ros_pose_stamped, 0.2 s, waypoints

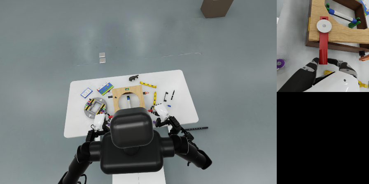R 318 -158 65, 28 62 -73, 90 9 42, 17, tips -3 145 196, -3 166 211, -19 118 166, -41 123 160, -62 131 156. L 294 176 67, 43 -60 -67, 90 19 40, 17, tips 13 122 200, 15 160 215, 27 115 170, 49 119 164, 70 124 158. Camera -108 -35 1151, 49 -3 -87, -8 -100 -1
right_pose: {position: {x: 0.3183, y: -0.1584, z: 0.0647}, orientation: {x: -0.575, y: -0.732, z: -0.354, w: 0.088}}
right_gripper: {position: 0.0171}
right_thumb: {thumb_x: -0.0033, thumb_y: 0.1453, thumb_z: 0.1960}
right_index: {index_x: -0.0034, index_y: 0.1665, index_z: 0.2114}
right_middle: {middle_x: -0.0195, middle_y: 0.1180, middle_z: 0.1661}
right_ring: {ring_x: -0.0412, ring_y: 0.1234, ring_z: 0.1602}
right_little: {little_x: -0.0624, little_y: 0.1310, little_z: 0.1561}
left_pose: {position: {x: 0.2935, y: 0.1755, z: 0.0666}, orientation: {x: 0.632, y: 0.661, z: -0.077, w: 0.398}}
left_gripper: {position: 0.0170}
left_thumb: {thumb_x: 0.0133, thumb_y: 0.1220, thumb_z: 0.2003}
left_index: {index_x: 0.0146, index_y: 0.1605, index_z: 0.2151}
left_middle: {middle_x: 0.0268, middle_y: 0.1154, middle_z: 0.1698}
left_ring: {ring_x: 0.0487, ring_y: 0.1194, ring_z: 0.1638}
left_little: {little_x: 0.0702, little_y: 0.1245, little_z: 0.1578}

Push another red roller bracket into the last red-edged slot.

right_pose: {position: {x: 0.3178, y: -0.1518, z: 0.0657}, orientation: {x: -0.573, y: -0.733, z: -0.356, w: 0.088}}
right_gripper: {position: 0.0000}
right_thumb: {thumb_x: -0.0033, thumb_y: 0.1451, thumb_z: 0.1962}
right_index: {index_x: -0.0034, index_y: 0.1660, index_z: 0.2113}
left_pose: {position: {x: 0.2937, y: 0.1687, z: 0.0675}, orientation: {x: 0.632, y: 0.660, z: -0.080, w: 0.399}}
left_gripper: {position: 0.0000}
left_index: {index_x: 0.0146, index_y: 0.1604, index_z: 0.2151}
left_ring: {ring_x: 0.0487, ring_y: 0.1194, ring_z: 0.1637}
